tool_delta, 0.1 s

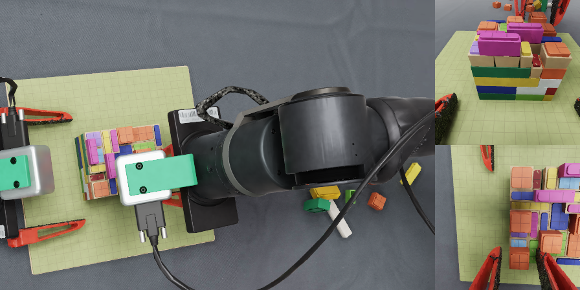R 222 646 53, -21 98 -3, -18 -1 98, 30. L 130 695 60, 93 34 15, 16 0 -99, 98. Camera 704, 39 91 12, 92 -39 0

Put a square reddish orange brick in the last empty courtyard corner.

R498501499500499501501 L493502500501499500500
